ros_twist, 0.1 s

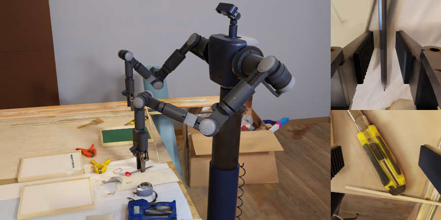R 458 -411 95, -1 2 -100, 0 -100 -2, 74. L 576 206 18, -1 -1 -100, 30 -96 1, 25. Camera 992 1673 868, -32 -88 -34, -94 35 0

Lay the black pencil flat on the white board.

right_twist: {linear: {x: 0.000, y: 0.000, z: 0.000}, angular: {x: 0.00, y: 0.00, z: 0.00}}
right_gripper: {position: 0.074}
left_twist: {linear: {x: 0.001, y: 0.003, z: -0.001}, angular: {x: 0.00, y: 0.00, z: 0.00}}
left_gripper: {position: 0.027}
